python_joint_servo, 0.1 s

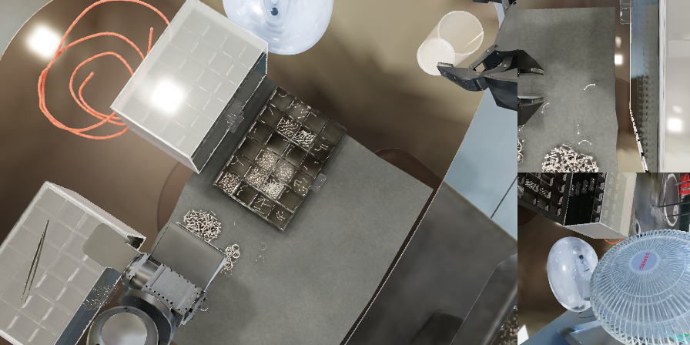R joints 81 -23 -23 -136 -26 4 5, 196 -349 234, 82 10 -56, 14 -99 4, 105. L joints -36 38 -82 -85 122 32 60, 314 142 30, 0 0 -100, 0 -100 0, 21. Camera 234 52 976, 9 -13 -99, -84 -55 0
right.servo_j([1.412, -0.400, -0.397, -2.380, -0.462, 0.073, 0.079])
right.gripper.move(0.105)
left.servo_j([-0.635, 0.662, -1.423, -1.489, 2.122, 0.554, 1.040])
left.gripper.move(0.021)

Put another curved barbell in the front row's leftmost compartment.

left.servo_j([-0.637, 0.663, -1.422, -1.486, 2.123, 0.556, 1.039])
